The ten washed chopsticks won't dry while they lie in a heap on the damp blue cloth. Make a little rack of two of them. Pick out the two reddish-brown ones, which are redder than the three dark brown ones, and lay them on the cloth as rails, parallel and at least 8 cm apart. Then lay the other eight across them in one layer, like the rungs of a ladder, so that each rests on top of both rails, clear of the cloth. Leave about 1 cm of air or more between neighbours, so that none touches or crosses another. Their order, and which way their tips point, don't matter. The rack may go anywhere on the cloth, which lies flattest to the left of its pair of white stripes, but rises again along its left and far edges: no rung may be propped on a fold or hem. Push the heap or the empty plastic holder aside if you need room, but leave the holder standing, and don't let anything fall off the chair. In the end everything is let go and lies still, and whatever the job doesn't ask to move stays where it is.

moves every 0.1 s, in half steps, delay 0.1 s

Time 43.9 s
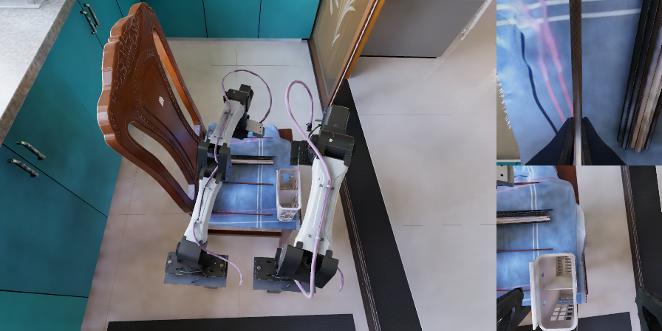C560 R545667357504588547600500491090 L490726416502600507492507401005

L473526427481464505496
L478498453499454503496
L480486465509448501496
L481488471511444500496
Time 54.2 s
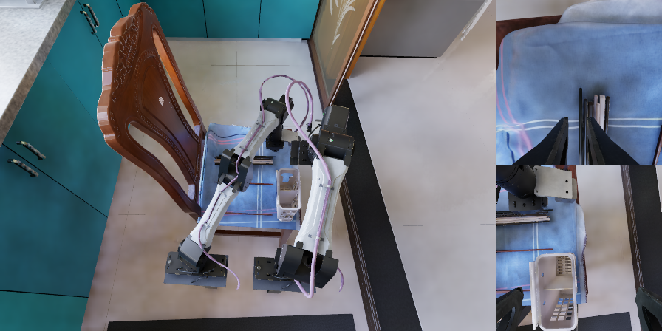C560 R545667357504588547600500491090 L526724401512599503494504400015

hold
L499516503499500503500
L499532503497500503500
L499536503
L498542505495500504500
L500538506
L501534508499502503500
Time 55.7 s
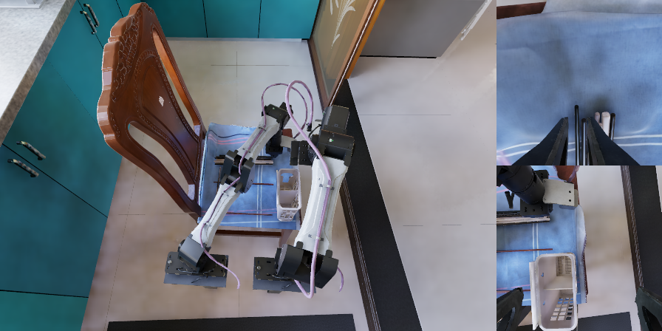C560 R545667357504588547600500491090 L526735400508600498492499400015

L502502506
L502500506
L504500505
L502500506
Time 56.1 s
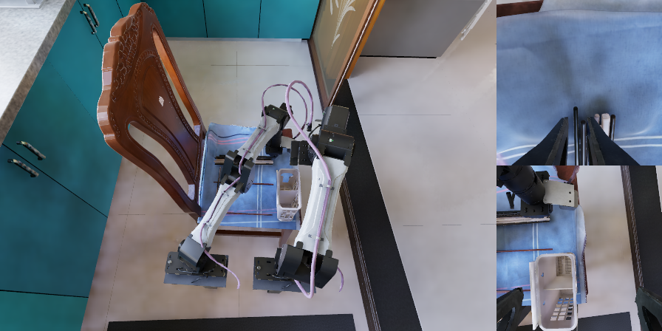C560 R545667357504588547600500491090 L526735401509600498492499400015

hold
hold
hold
hold
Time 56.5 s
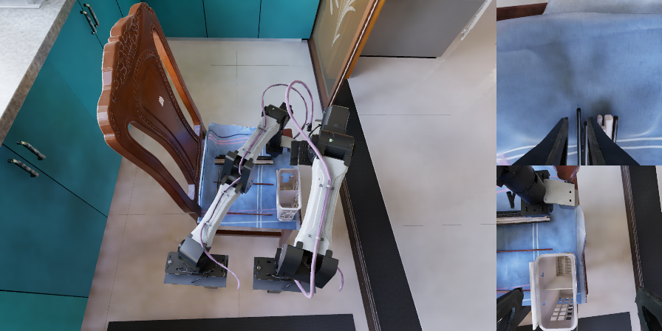C560 R545667357504588547600500491090 L526735401509600499492499400015

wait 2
L500506500
L500512500
L500512500
L501514502
L501516502
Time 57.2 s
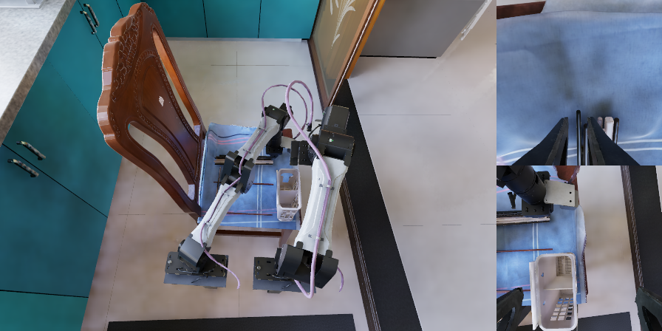C560 R545667357504588547600500491090 L526736401509600499492499400015

L496514500
L493500503
L494500502
L496500506
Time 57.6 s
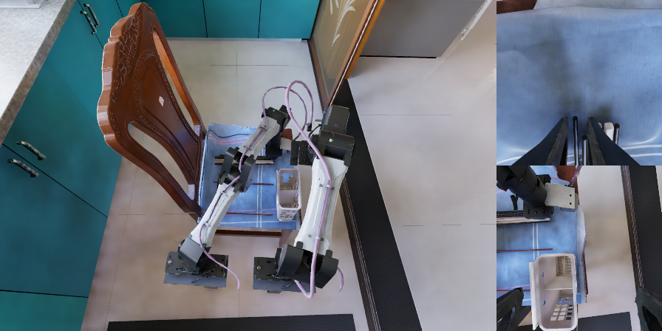C560 R545667357504588547600500491090 L526738400509600498491499400015

L496498506
L496498506
L496498506
L496498506
L496498506
L495498504
L495498504
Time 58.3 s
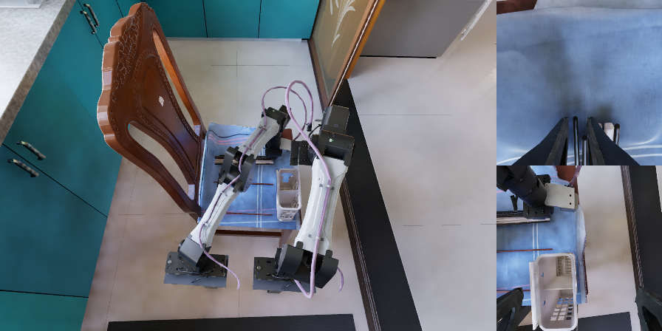C560 R545667357504588547600500491090 L526738400509600498491498400015

L495498504
L495498504
L495498504
L495498504501500502485
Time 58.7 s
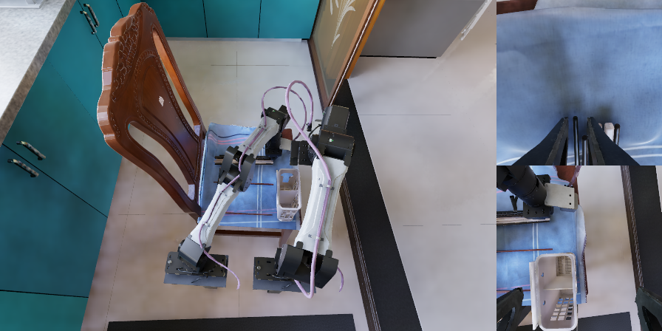C560 R545667357504588547600500491090 L526738400510600498491499400015

L495498504501500502485
hold
L502502493
L505504490
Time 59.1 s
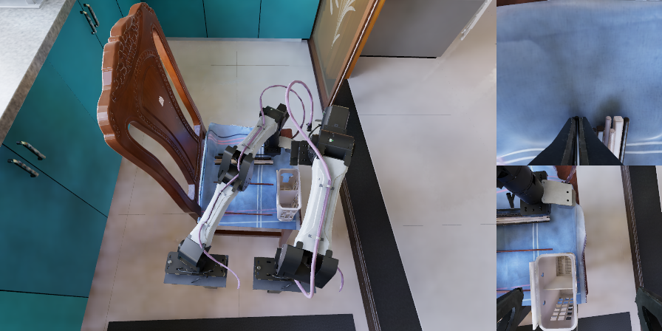C560 R545667357504588547600500491090 L525737402510600500493501400003

L505504490
L504504492
L503500497
L504494500
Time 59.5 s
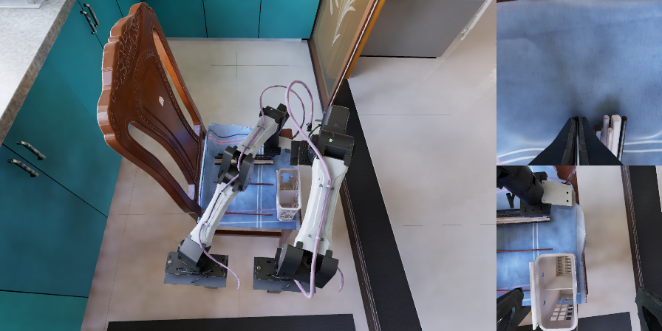C560 R545667357504588547600500491090 L524738402509600499492499400003

L504486500
L500482496
L498476490498500501498
L498472490
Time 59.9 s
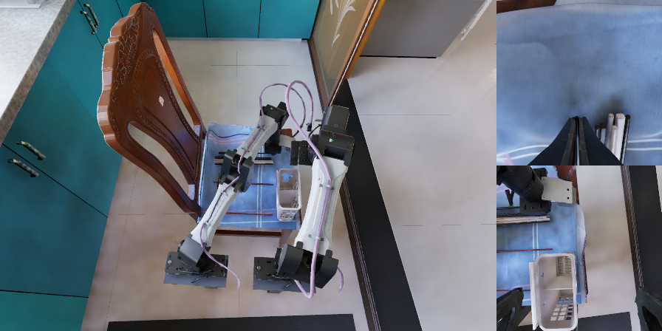C560 R545667357504588547600500491090 L525735403510600500492501400003

L497464493501498497498
L499454496503494497498
L493456498503484497498
L489458500502476499498
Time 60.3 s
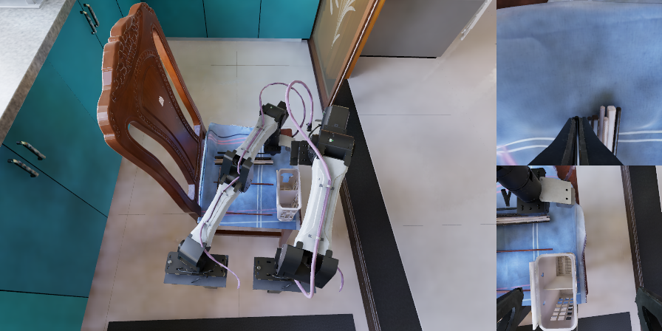C560 R545667357504588547600500491090 L524734402509600498493499400003

L482458503502462499498
L478458504500452500498
L470458505502446499498
L463456510506442498498
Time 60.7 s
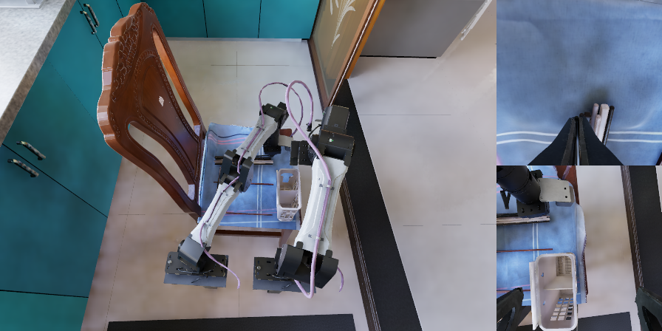C560 R545667357504588547600500491090 L521736399505600493510493401003

L461450521513440495498
L469446537521438492498
L468454533519438493498
L463462527516440496498
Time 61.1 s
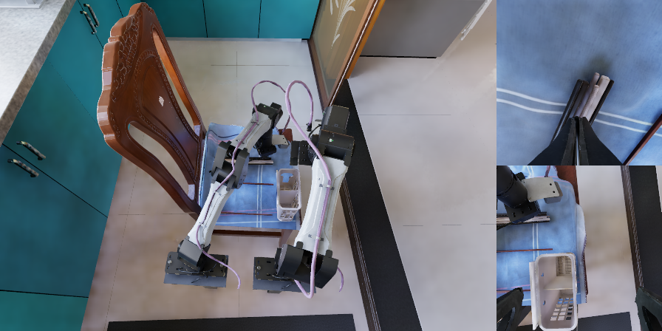C560 R545667357504588547600500491090 L513734398504600494537493407003

L458464520514440497498
L454462519514440497498
L450458514516440496498
L445458514516440496498
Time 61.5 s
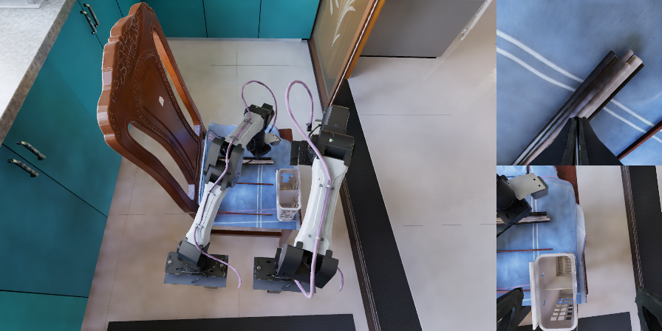C560 R545667357504588547600500491090 L505734397503600495560494420003

L444458510516440496498
L445460512516440496498
L441464507515440499498
L439466503515442499498
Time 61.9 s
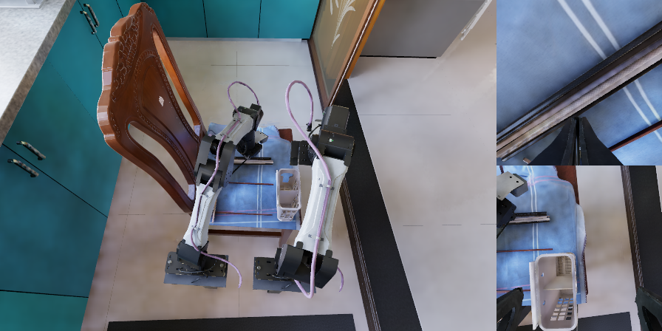C560 R545667357504588547600500491090 L496733395502600496579495439003

L435466499513442500498
L434466495513442500498
L433466493515442499498
L432468489515442499498
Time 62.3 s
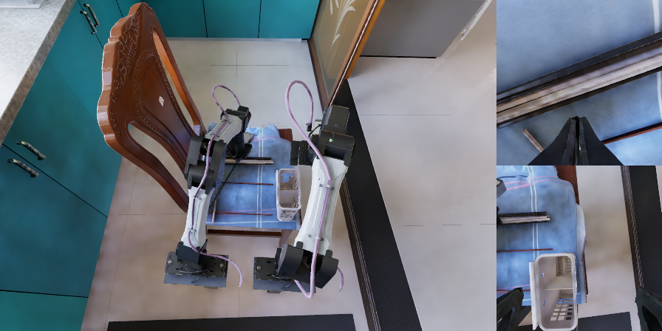C560 R545667357504588547600500491090 L485733392501600495593497462003

L441488490515448501498
L452502497515456501498
L463512499513466501498
L472514506513472500498
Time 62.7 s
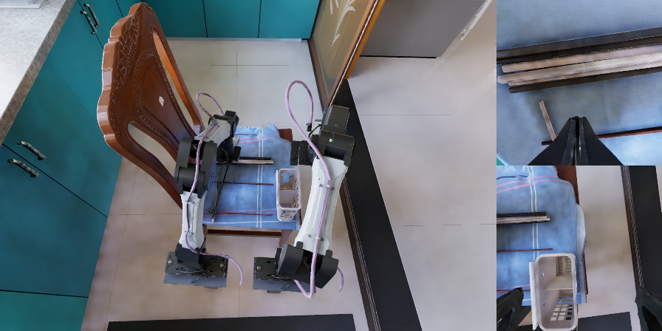C560 R545667357504588547600500491090 L476736387500600495598499483003

L478506510515478499498
L484496514516482498498
L490494514515488499498
L496492517515490499498
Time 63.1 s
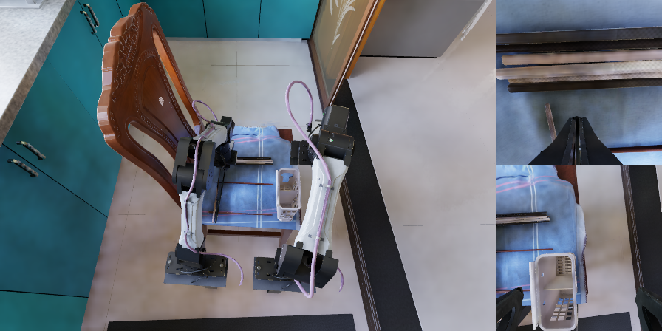C560 R545667357504588547600500491090 L474740386501600496599499490003

L496490517515492499498
L496494512513494500498
L495498510511494500498
L495498510509494501498
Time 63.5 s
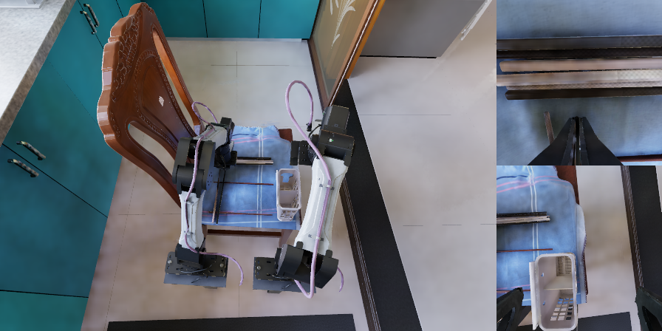C560 R545667357504588547600500491090 L474741387501600498600499490003

L495498508509494501498
L494498507507494502498
L493498505506494500498
L493496505506494500498
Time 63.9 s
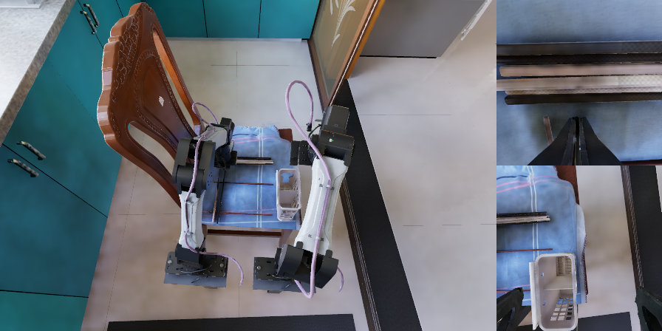C560 R545667357504588547600500491090 L474742388501600499600499491003

L493496505506496500498
L493494503504496500498
L493494503504496500498
L495492504504496500498
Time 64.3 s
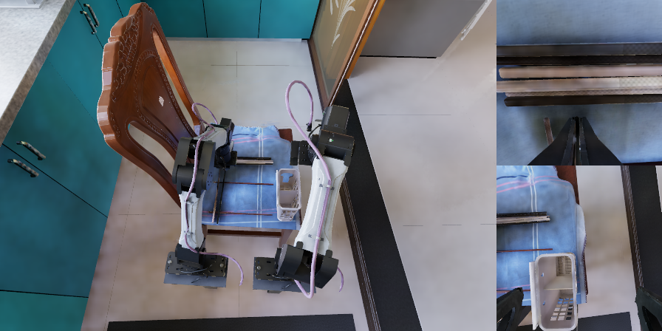C560 R545667357504588547600500491090 L474742388501600500600499491003

L497492503504496500498
L498490505
L500490506
L500492506
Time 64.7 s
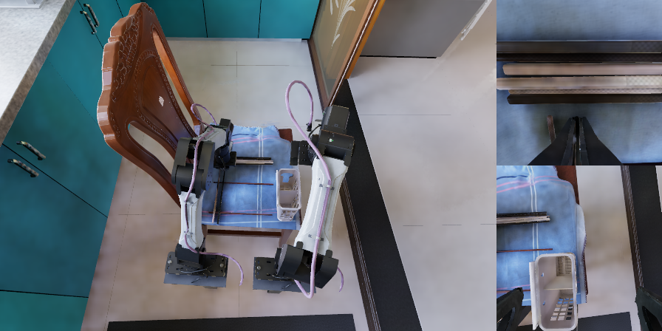C560 R545667357504588547600500491090 L473742387501600500600499493003

L501492504
L501494504
L501496502
hold
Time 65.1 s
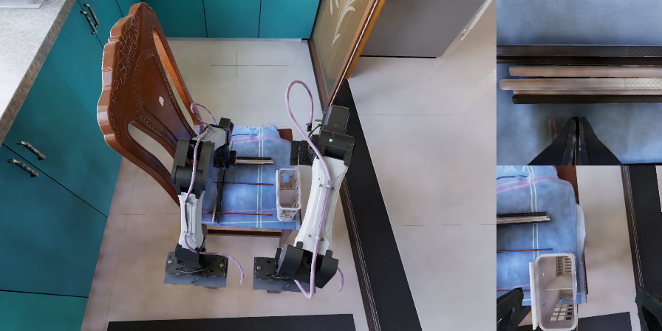C560 R545667357504588547600500491090 L473741388501600502600499493003

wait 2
L500500500500500500514
L500500500500500500512
L500500500500500500509
hold
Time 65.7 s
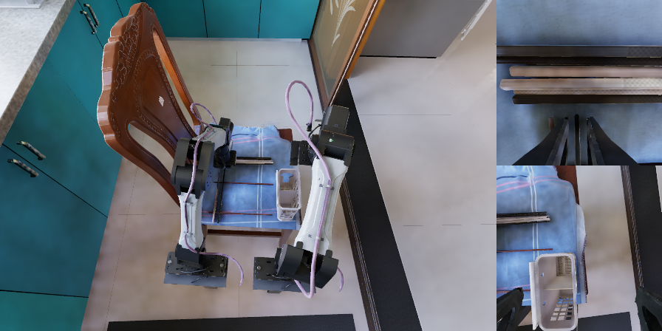C560 R545667357504588547600500491090 L473741388501600502600499493014

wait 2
L503494501
L503490503
L503480503
L503470503
L506452504500504500500
L509440501
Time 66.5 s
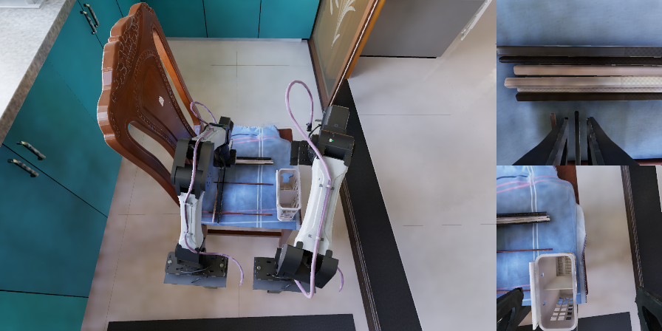C560 R545667357504588547600500491090 L474738389501600502600499493014

L520432497500516500500
L528428489498526501500
L543452488496540501500
L557474487496552501500
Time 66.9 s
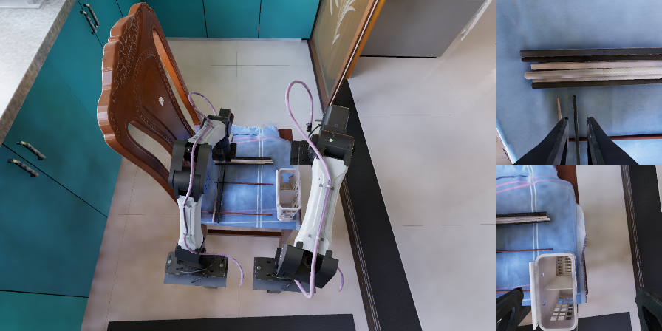C560 R545667357504588547600500491090 L476728390502600505599499486014

L563494487494558502500
L564504489494560502500
L564508495496560500500
L565518497494560500500
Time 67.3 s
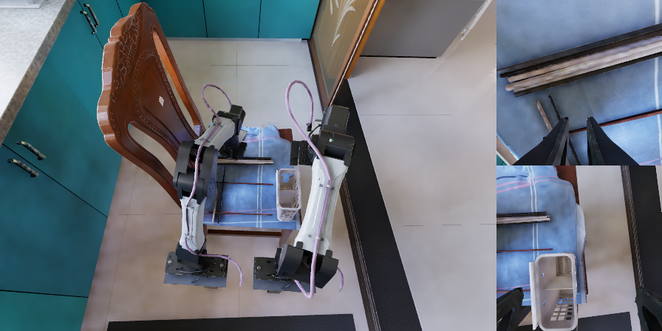C560 R545667357504588547600500491090 L486723390503600507592500460014

L564526493492562501500
L566530493491562504500
L567528490490562502500
L567526492492562501500
